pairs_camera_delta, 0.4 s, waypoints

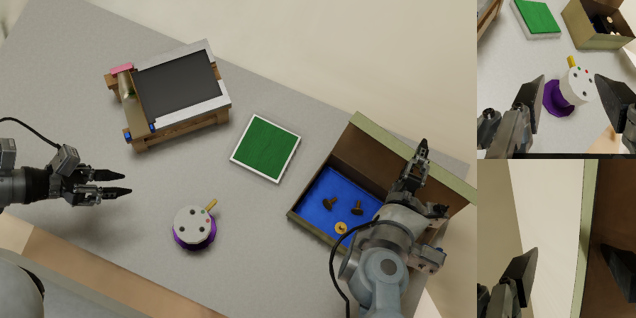R 338 -12 1153, 39 -69 61, -19 59 79, 60. L -225 48 1189, 86 0 51, 42 56 -71, 46. Camera 1380, 0 -24 -97

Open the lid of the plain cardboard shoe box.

R: position x=+12 y=-14 z=+10 rotation rx=+0.0 ry=+0.1 rz=+0.0 grip=-1 | L: position x=-1 y=+3 z=+1 rotation rx=-0.3 ry=-0.2 rz=+0.2 grip=-1
